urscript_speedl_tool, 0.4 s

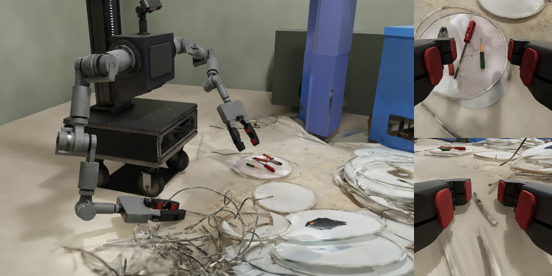R -131 929 1548, 86 28 42, 44 1 -90, 61. L 249 806 2076, 42 79 -45, -76 3 -65, 106. Camera 952, 0 34 94, 100 0 0

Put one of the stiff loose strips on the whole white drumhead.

speedl(in_tool([-0.006, 0.003, -0.001, -0.02, -0.02, -0.01]), a=5) # right
rq_move(248) # right
speedl(in_tool([0.000, 0.000, 0.000, 0.00, 0.00, 0.00]), a=5) # left
rq_move(0) # left
